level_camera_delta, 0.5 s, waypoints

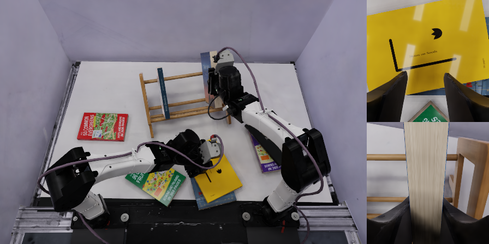R 120 744 627, -20 36 91, 98 2 21, 28. L 74 859 328, 72 67 17, 23 0 -97, 48. Camera 953, 0 86 51, 100 0 0

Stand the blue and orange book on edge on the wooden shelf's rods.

R503508502503501498472 L500500500500500500501
